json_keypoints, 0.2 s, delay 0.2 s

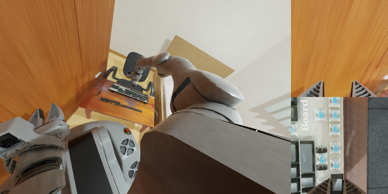R 553 -533 43, 8 -8 -99, 72 -69 11, 13. L 341 67 286, 93 -2 -36, 10 -95 30, 35. Base. Head -43 54. Camera 43 -22 687, 37 -64 -67, -56 -73 39
{"right": {"points": [543.7, -523.5, 162.1, 541.1, -521.4, 41.0, 565.0, -544.4, 44.7]}, "left": {"points": [229.3, 69.1, 328.6, 344.0, 40.9, 294.0, 338.7, 93.2, 277.5]}, "base": [0.0, 0.0, 0.000], "head": [-0.756, 0.951]}

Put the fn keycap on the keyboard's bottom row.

{"right": {"points": [543.7, -524.2, 161.7, 535.1, -516.4, 39.8, 569.8, -549.8, 44.8]}, "left": {"points": [229.2, 69.1, 328.5, 344.0, 40.6, 294.1, 338.6, 93.6, 277.4]}, "base": [0.0, 0.0, 0.001], "head": [-0.756, 0.948]}
